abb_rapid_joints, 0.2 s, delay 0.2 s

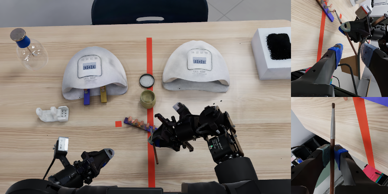R joints 8 11 -13 69 70 -13 -76, 218 -5 71, -6 79 -61, -39 -58 -72, 4. L joints 37 -8 -20 106 -82 -18 62, 165 102 145, 57 -72 -41, 13 -41 90, 27. Camera -3 -4 867, 41 2 -91, -2 -100 -3
T_ROB_R: MoveAbsJ [7.8,11.2,-13.4,68.5,70.2,-13.3,-75.8], vmax, fine, tool0;
T_ROB_R: g_MoveTo 3.8;
T_ROB_L: MoveAbsJ [37.4,-7.5,-19.7,106.1,-82.3,-17.7,61.9], vmax, fine, tool0;
T_ROB_L: g_MoveTo 27.2;

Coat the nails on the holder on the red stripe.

T_ROB_R: MoveAbsJ [14.6,9.3,-14.0,58.5,69.8,-10.4,-75.1], vmax, fine, tool0;
T_ROB_R: g_MoveTo 0.0;
T_ROB_L: MoveAbsJ [37.4,-7.4,-19.8,106.1,-82.2,-17.7,62.1], vmax, fine, tool0;
T_ROB_L: g_MoveTo 28.0;
